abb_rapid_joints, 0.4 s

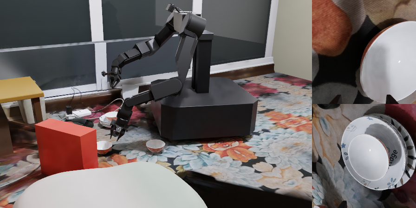R joints -36 40 55 -79 -110 -31 40, 582 -207 240, 26 53 -80, -34 -73 -59, 27. L joints 23 -20 -14 52 99 49 -16, 584 339 98, 38 -5 -92, 91 -15 39, 35. Torso joints 328. Base. Camera 579 1967 890, -13 -93 -34, -99 14 0
T_ROB_R: MoveAbsJ [-35.5,40.0,54.7,-78.8,-110.0,-31.4,40.4], vmax, fine, tool0;
T_ROB_R: g_MoveTo 27.4;
T_ROB_L: MoveAbsJ [23.2,-20.4,-13.9,52.3,99.0,49.3,-16.0], vmax, fine, tool0;
T_ROB_L: g_MoveTo 35.0;
Set_torso [327.8];
Set_base [0.0,0.0,0.0];

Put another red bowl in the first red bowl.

T_ROB_R: g_MoveTo 28.4;
T_ROB_L: MoveAbsJ [28.1,-17.1,-15.5,37.6,97.4,37.8,-16.3], vmax, fine, tool0;
T_ROB_L: g_MoveTo 36.2;
